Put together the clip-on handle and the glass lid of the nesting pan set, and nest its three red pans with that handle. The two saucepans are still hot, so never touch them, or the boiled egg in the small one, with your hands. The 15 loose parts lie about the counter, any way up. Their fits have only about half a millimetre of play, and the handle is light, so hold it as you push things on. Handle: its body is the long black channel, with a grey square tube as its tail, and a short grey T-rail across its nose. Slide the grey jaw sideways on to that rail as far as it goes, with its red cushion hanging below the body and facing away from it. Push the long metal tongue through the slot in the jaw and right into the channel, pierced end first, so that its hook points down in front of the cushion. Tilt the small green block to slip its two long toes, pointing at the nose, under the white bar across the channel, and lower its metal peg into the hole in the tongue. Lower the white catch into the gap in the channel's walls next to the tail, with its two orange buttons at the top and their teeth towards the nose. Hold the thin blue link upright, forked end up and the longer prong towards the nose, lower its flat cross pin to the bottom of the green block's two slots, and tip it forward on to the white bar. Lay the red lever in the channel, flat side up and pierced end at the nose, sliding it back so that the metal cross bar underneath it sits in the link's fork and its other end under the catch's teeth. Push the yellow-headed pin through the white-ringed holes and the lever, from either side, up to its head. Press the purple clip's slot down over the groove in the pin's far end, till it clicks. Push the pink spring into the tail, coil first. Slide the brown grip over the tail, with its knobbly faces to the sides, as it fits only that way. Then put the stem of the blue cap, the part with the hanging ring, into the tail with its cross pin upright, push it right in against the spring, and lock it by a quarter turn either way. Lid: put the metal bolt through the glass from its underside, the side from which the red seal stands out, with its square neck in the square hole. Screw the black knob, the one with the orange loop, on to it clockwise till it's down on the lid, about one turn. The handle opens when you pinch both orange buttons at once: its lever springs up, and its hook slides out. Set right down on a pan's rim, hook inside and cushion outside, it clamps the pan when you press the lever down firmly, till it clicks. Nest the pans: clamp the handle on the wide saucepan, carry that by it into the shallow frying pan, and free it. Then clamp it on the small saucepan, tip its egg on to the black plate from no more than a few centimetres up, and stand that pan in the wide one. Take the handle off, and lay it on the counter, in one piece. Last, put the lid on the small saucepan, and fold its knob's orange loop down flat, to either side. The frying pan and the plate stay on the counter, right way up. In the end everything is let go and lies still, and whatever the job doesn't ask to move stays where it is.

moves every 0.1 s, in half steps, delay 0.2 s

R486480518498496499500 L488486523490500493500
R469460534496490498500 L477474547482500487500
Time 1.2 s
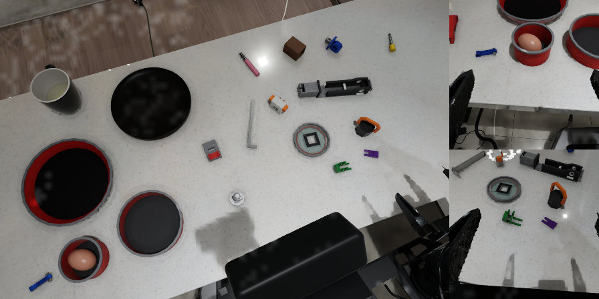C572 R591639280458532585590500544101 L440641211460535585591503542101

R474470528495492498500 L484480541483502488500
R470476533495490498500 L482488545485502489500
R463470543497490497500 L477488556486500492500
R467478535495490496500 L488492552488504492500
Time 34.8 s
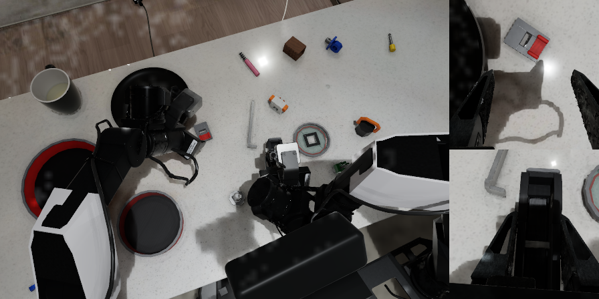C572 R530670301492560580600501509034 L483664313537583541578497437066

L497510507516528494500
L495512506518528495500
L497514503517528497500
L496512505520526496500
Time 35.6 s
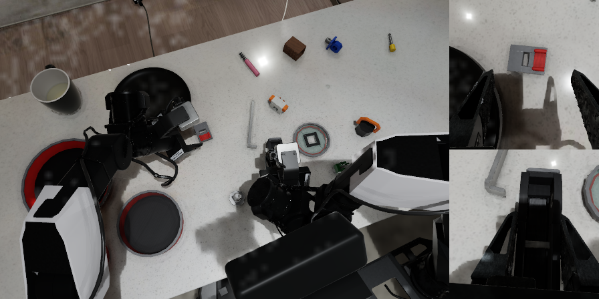C572 R530670301492560580600501509034 L484666315557571542548513413066

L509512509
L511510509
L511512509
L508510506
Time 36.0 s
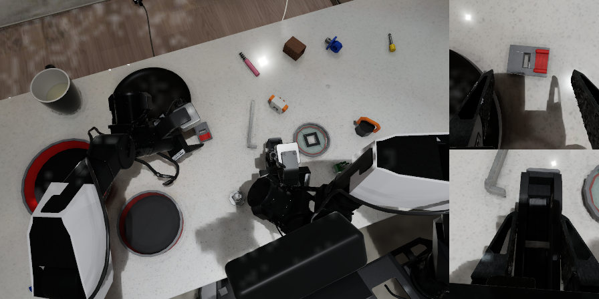C572 R530670301492560580600501509034 L485668316557571542549512413066

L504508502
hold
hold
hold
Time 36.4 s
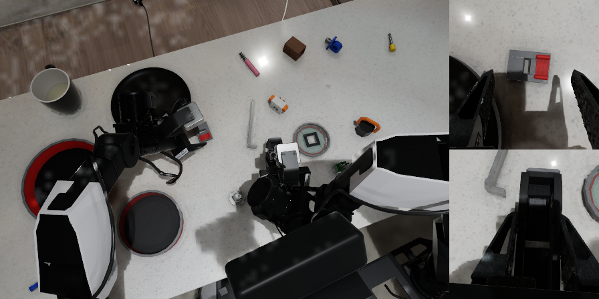C572 R530670301492560580600501509034 L486669317557571542548512413066

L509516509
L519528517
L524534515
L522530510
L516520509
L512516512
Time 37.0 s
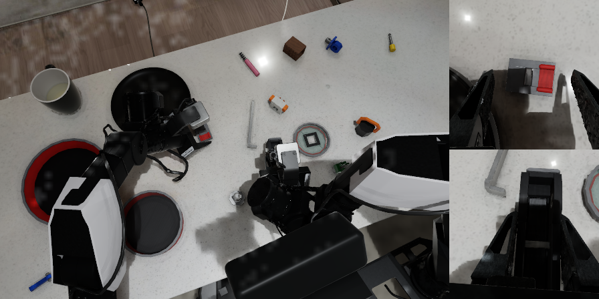C572 R530670301492560580600501509034 L490675320557571542548512413066

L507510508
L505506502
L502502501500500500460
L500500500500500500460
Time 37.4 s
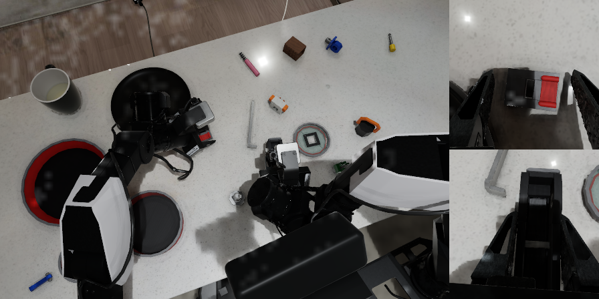C572 R530670301492560580600501509034 L491676321557571542548512413066

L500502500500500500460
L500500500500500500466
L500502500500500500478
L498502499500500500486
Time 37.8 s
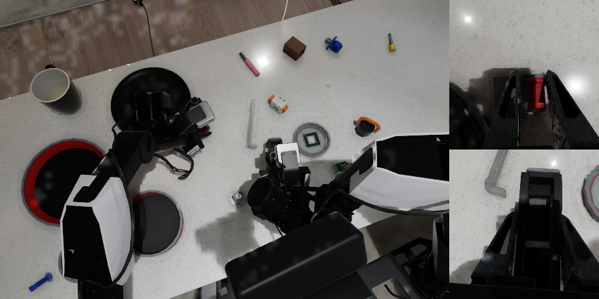C572 R530670301492560580600501509034 L491676321557570542548513413015

L501502498500500500486
L500500500500500500486
hold
hold
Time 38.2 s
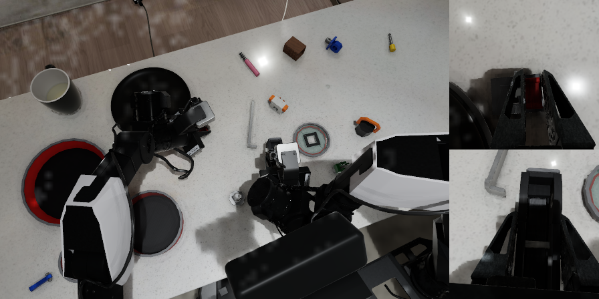C572 R530670301492560580600501509034 L491676321557570543548513414015

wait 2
L500484500
L498468499
L499460502
L501452507
L501464507
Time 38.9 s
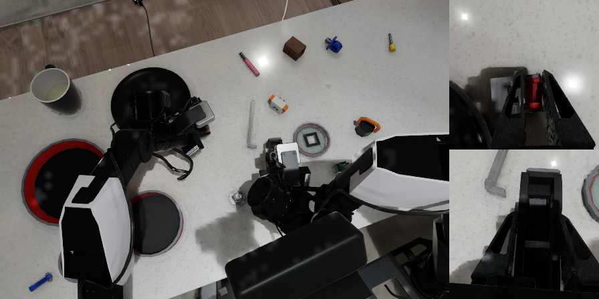C572 R530670301492560580600501509034 L491673320557571541548511413015

L502480505
L503494503
L501496503
L504496502
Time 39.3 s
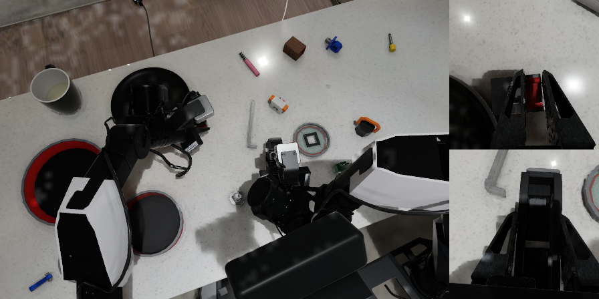C572 R530670301492560580600501509034 L491670321557571541548512413015

L502496501
L501496503
hold
hold
hold
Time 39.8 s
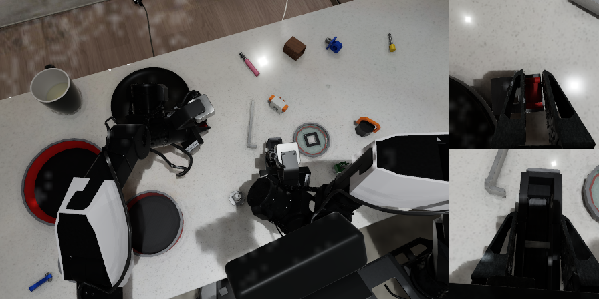C572 R530670301492560580600501509034 L491669321557570542548513413015

L498512499
L496524498
L497528497
L497522497
L496518498
L496518500
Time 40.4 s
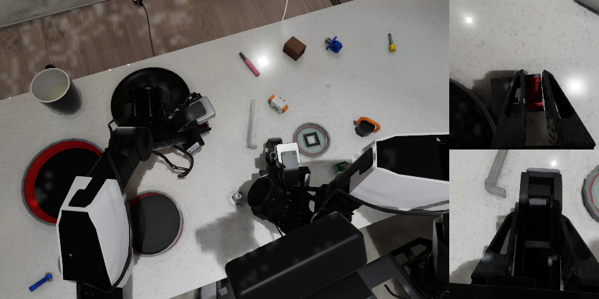C572 R530670301492560580600501509034 L492672321557570542548513413015

L496522500
L496524498
L496520498
L496512498
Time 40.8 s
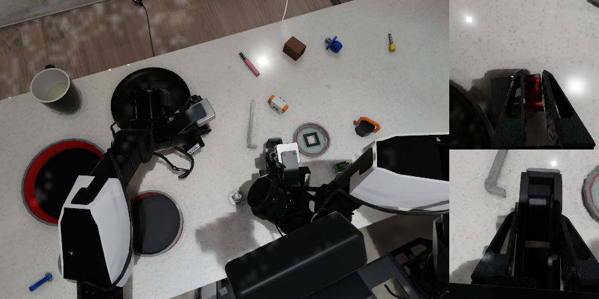C572 R530670301492560580600501509034 L491674321557570543549513414015

L498506499
L498504499
L498504499
hold
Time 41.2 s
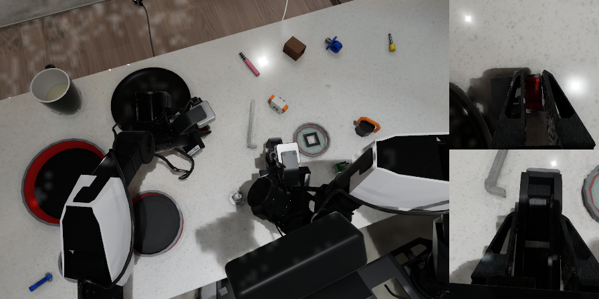C572 R530670301492560580600501509034 L491676321557570542549513414015

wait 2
L498502499500500500540
L500500500500500500540
L500500500500500500540
L500500500500500500524
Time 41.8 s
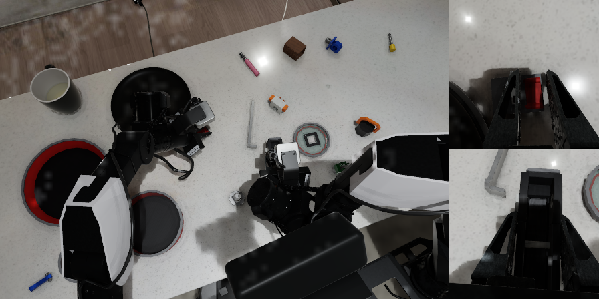C572 R530670301492560580600501509034 L491676321557570542549513414042

L500500500500500500510
hold
hold
hold
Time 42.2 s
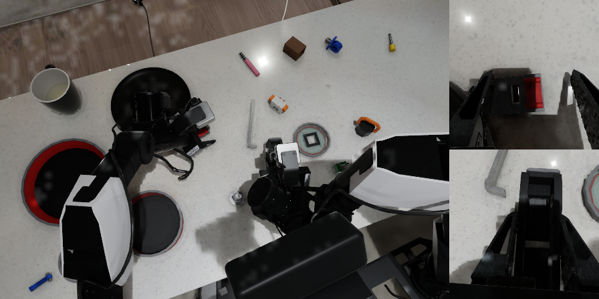C572 R530670301492560580600501509034 L491676321557570542549513414066

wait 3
L494492495
L486482492
L478472486
L472462485
L471462482
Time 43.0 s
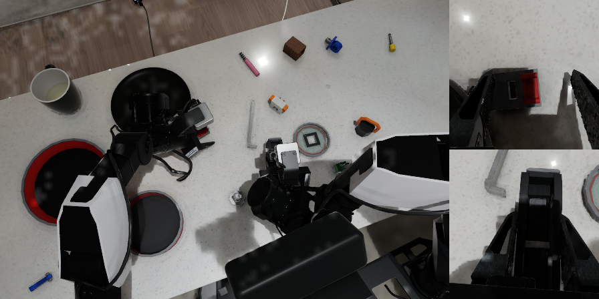C572 R530670301492560580600501509034 L489674319557571542548512413066

L471464482
L482478487
L492490494
hold
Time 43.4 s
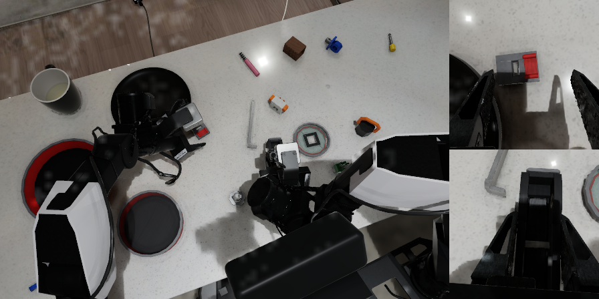C572 R530670301492560580600501509034 L484668316557570543549513414066

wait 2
L498496499
L497490501
L501496503
L506502507
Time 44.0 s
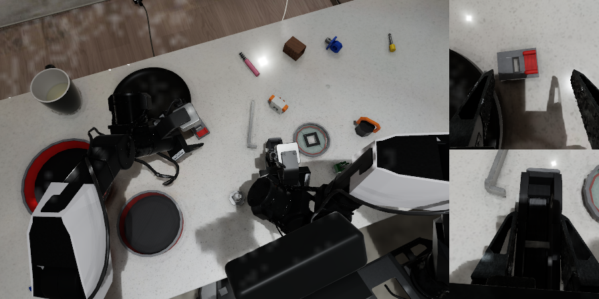C572 R530670301492560580600501509034 L484668316557571542548512413066

L510508507
L512512508
L510510507
L509504504
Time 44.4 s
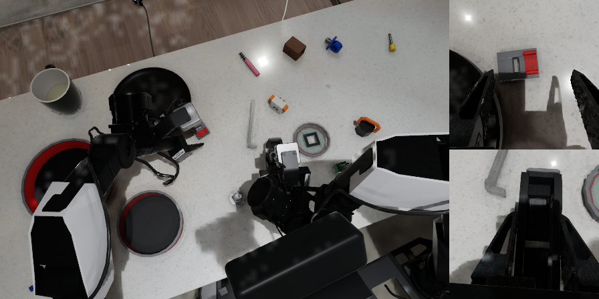C572 R530670301492560580600501509034 L485669317557571542548512413066

L505500502
L503498503
L504498502
L504498502
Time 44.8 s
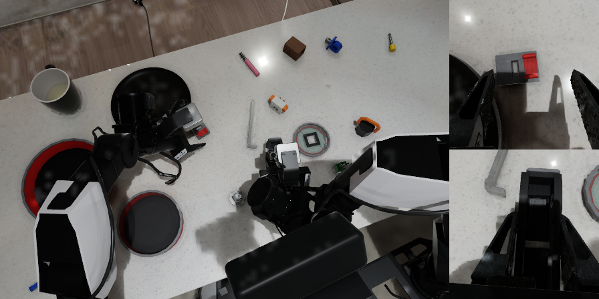C572 R530670301492560580600501509034 L485670317557570542548512413066

hold
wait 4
L498502505500488500500
L496504509500476500500
L497506507500472500500
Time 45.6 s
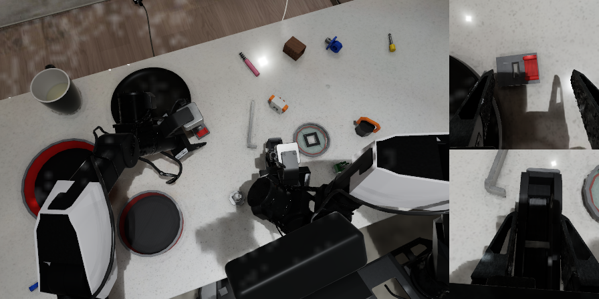C572 R530670301492560580600501509034 L485670318556570545552513415066

L498500510500472500500
L498498505500484500500
hold
hold
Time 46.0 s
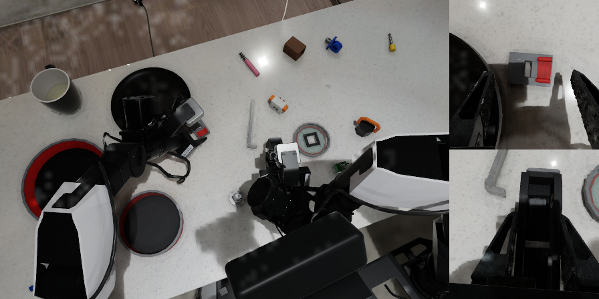C572 R530670301492560580600501509034 L485671320547571553566512426066

hold
hold
hold
hold
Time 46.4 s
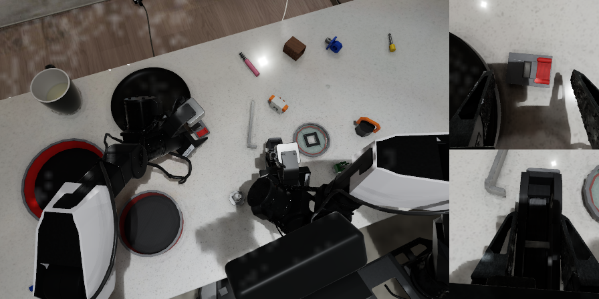C572 R530670301492560580600501509034 L485671320547571553566512426066

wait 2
L507512510
L516524518503500499500
L518530519
L518530513
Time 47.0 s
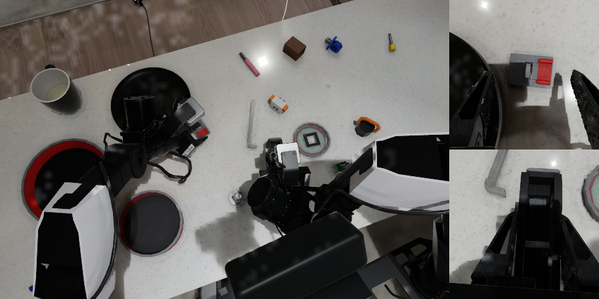C572 R530670301492560580600501509034 L485671322547570554566513426066

L513518510
L512512508
L509508504
L506508501
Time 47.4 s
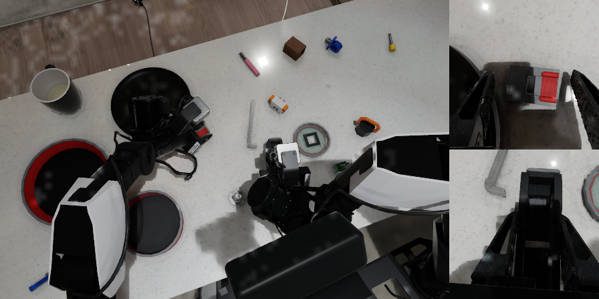C572 R530670301492560580600501509034 L487675324547569554566513426066

L503506499497500501460
L503504499497500501460
L503502499500502500460
L503504499500502500467
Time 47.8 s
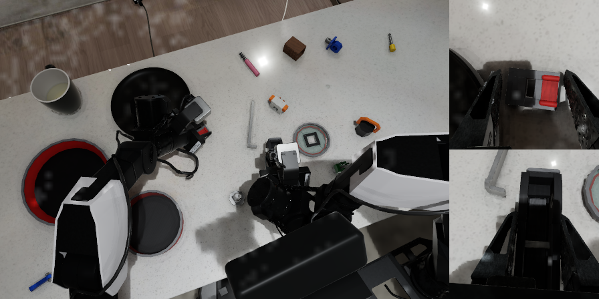C572 R530670301492560580600501509034 L488676324547570554566513426027

L503504499500500500479
L502502501500500500486
L500502500500500500486
L501502498500500500486
